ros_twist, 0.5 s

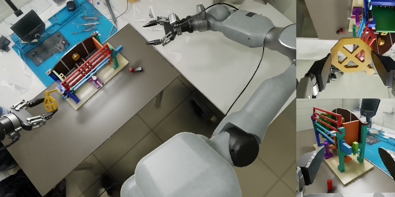R 529 -236 212, 40 90 -17, 91 -41 0, 80. L 439 214 300, 20 -72 -66, 95 31 -5, 57. Camera 98 34 1074, 22 -14 -96, -55 -84 0

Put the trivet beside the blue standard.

right_twist: {linear: {x: 0.000, y: 0.000, z: 0.000}, angular: {x: 0.00, y: 0.00, z: 0.00}}
right_gripper: {position: 0.080}
left_twist: {linear: {x: 0.110, y: -0.041, z: -0.033}, angular: {x: 0.86, y: -0.19, z: -0.90}}
left_gripper: {position: 0.017}
